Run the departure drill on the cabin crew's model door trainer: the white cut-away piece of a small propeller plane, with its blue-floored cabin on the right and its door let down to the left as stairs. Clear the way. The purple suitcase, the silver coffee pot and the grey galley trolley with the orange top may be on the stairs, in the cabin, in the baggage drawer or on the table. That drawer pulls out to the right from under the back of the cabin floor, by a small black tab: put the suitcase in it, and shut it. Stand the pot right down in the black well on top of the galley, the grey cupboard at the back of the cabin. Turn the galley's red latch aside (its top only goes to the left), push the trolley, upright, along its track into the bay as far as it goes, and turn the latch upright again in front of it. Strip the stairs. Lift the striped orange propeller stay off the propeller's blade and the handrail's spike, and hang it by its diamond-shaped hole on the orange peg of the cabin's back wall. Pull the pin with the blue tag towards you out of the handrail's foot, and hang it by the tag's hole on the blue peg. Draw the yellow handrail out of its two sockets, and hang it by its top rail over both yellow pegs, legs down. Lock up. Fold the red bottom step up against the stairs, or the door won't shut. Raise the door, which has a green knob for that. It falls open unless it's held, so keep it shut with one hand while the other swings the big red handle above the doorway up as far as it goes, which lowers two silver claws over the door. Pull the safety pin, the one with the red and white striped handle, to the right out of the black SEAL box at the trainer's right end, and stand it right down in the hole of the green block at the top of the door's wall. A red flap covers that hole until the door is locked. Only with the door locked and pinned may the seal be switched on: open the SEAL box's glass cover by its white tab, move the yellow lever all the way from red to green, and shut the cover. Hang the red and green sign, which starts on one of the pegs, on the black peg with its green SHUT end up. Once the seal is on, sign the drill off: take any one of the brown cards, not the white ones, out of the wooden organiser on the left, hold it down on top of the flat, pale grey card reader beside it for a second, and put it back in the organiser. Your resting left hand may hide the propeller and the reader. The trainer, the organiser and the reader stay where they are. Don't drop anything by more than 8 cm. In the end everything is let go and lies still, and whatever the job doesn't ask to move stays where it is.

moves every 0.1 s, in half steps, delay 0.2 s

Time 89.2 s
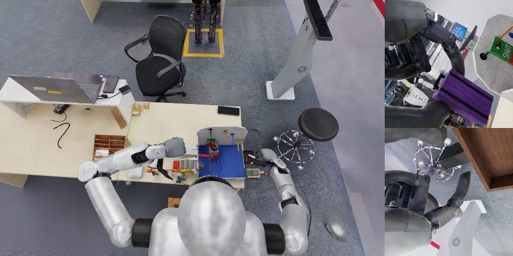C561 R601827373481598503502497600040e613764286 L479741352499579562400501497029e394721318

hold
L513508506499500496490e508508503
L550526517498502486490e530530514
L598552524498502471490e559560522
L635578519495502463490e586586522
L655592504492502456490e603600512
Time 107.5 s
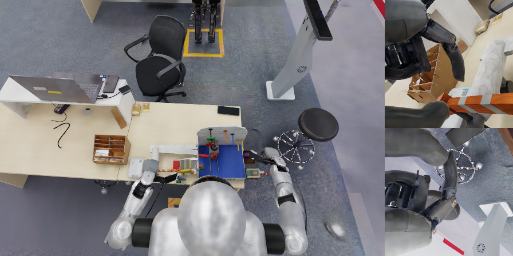C561 R609830376488599503519499598000e609764289 L443797345474596512491510401030e411775260

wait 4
R488500500
R476500499502498502500
R468502498
R468504496500498502500
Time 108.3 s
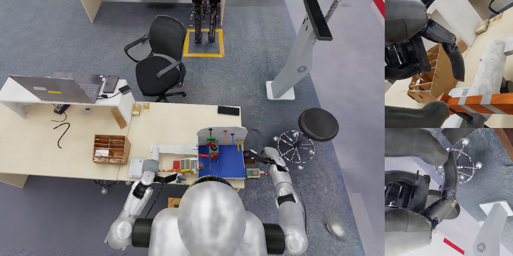C561 R607829377487599504518498598000e608764289 L443797345474596512491510401030e411775260

R478502497
R478502497499496504500
R474502496499494504500
R466502497501492506500
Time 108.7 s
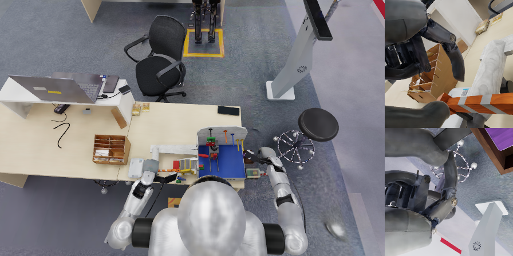C561 R602829377485599505517498599000e607765288 L443797345474596512491510401030e411775260

R466502497501492506500
R480504497499494504500
R482504496500494502500
R480502497500496502500
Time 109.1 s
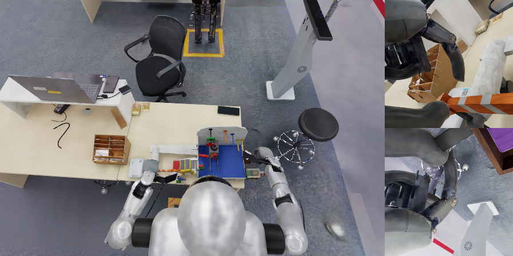C561 R597829377482598504512498599000e606766288 L443797345474596512491510401030e411775260

R476500499501494504500
R476502499501494504500
R480502497
R482500497500496502500
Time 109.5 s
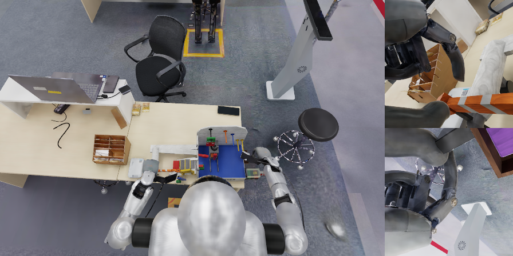C561 R594829377480598505509497600000e605766288 L443797345474596512491510401030e411775260

R486502498
R486502498499496504500
R486502498
R488500500
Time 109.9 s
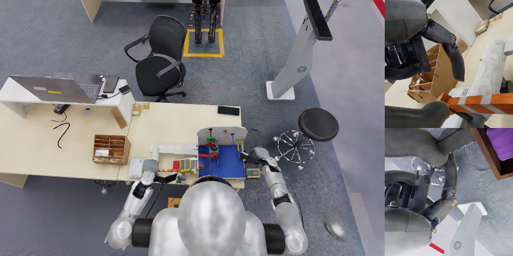C561 R591829376478597504507497600000e604766289 L443797345474596512491510401030e411775260

R488500500500496502500
R488500498
R490500501500498502500
R488500500502498502500
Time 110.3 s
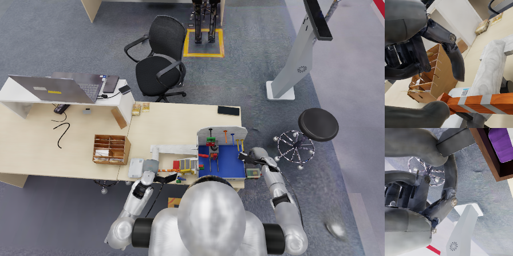C561 R589829376477597504505497600000e603766289 L443797345474596512491510401030e411775260

R488500498502496502500
R488500498
R488502498500498502500
R488502498500496502500
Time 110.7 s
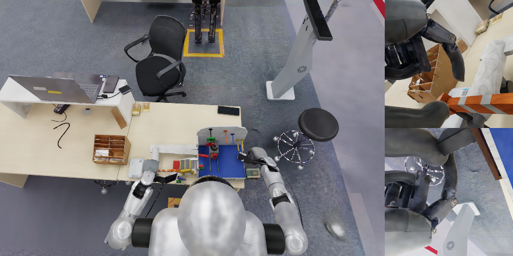C561 R587829377475597504503496600000e603766289 L443797345474596512491510401030e411775260

R488502498
R492500501
R496500499
hold
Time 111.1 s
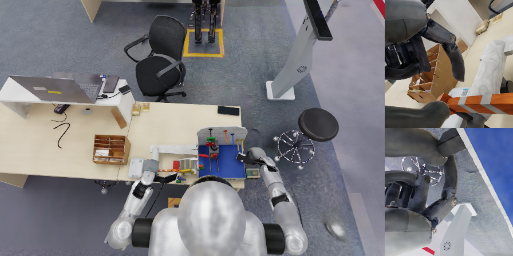C561 R585829376474597504502496600000e602766290 L443797345474596512491510401030e411775260

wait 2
R496500499
R492500499
R490502499
R486504498
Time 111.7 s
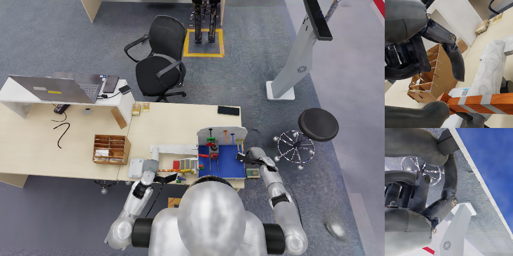C561 R585829377475597504502496600000e602767290 L443797345474596512491510401030e411775260

R486504498498498502500
R500500500500500500500
hold
hold
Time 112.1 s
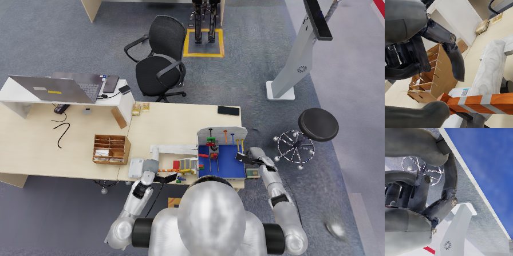C561 R584829377475597504502496600000e602767289 L443797345474596512491510401030e411775260

hold
R509498493
R518496486
R518498486
R510466471499512506514
R500428458502522512509
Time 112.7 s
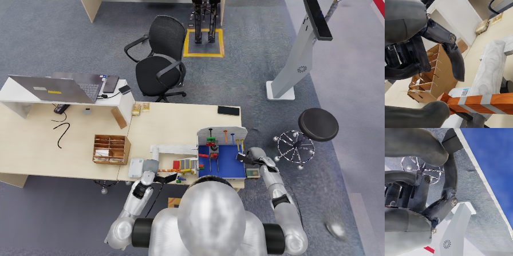C561 R586828375475597505502496600000e605768285 L443797345474596512491510401030e411775260

R498420439504522513513
R497426435503522510509
R492424438502522512514
R492422440502522514511
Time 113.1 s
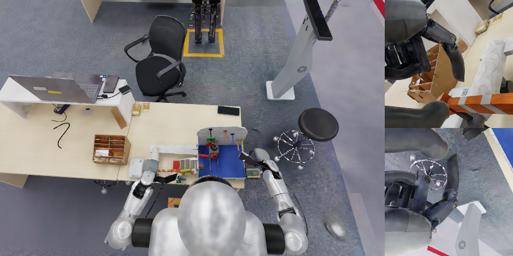C561 R585810368467594513519493598010e609772270 L443797345474596512491510401030e411775260

R492422442502522512514
R490420444504524513511
R491456464503514508507e471514460
R494494483e478508483
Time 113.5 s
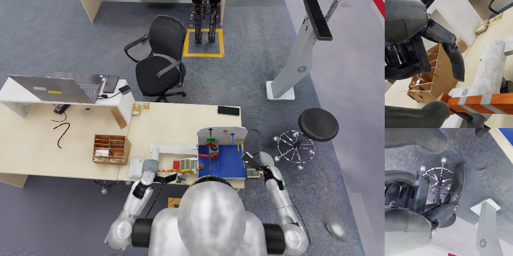C561 R584791357462589523537492592026e609774257 L443797345474596512491510401030e411775260

R497506495
hold
hold
hold
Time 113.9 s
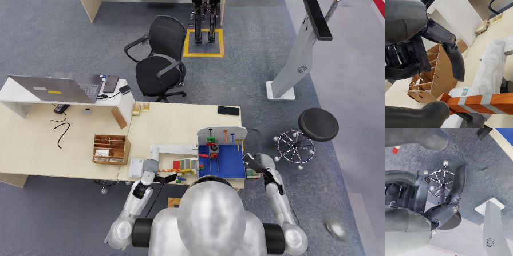C561 R581790356459588524537493593026e603776256 L443797345474596512491510401030e411775260

R428458510511488520500e478508515
R281348518540464562500e429520547
R318366515535470551500e438516540
R309310491542464562500e422512554
R326306472540464562500e424506550
R392366477527478538500e449502535
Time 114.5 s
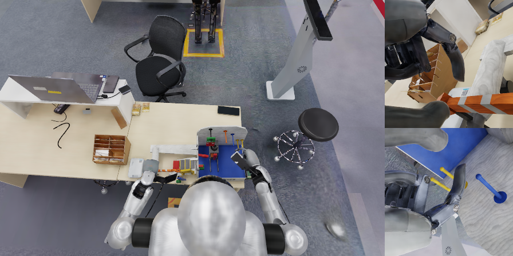C561 R542759355421556527519479596027e594778261 L443797345474596512491510401030e411775260

R482466499507498509500
R500498502
hold
hold
